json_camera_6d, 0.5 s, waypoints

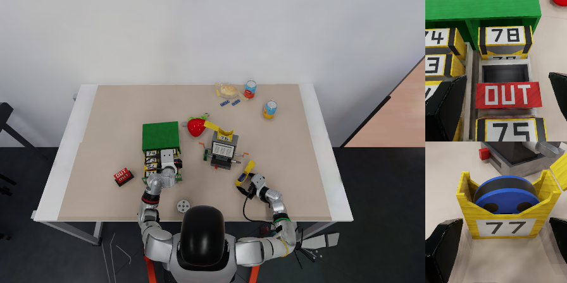R 143 180 1157, -71 -34 62, 66 -64 40, 79. L -187 88 1123, -11 -33 94, 99 -8 8, 73. Camera 1107, 2 -51 -86
{"right": {"position": [0.143, 0.180, 1.157], "rotation": [-0.261, -0.689, -0.676, 0.656, -0.640, 0.399], "gripper": 0.079}, "left": {"position": [-0.187, 0.088, 1.123], "rotation": [-0.052, -0.941, -0.335, 0.993, -0.084, 0.083], "gripper": 0.073}}

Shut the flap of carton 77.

{"right": {"position": [0.138, 0.182, 1.162], "rotation": [-0.276, -0.692, -0.667, 0.644, -0.648, 0.406], "gripper": 0.074}, "left": {"position": [-0.187, 0.088, 1.123], "rotation": [-0.052, -0.941, -0.334, 0.993, -0.085, 0.083], "gripper": 0.073}}
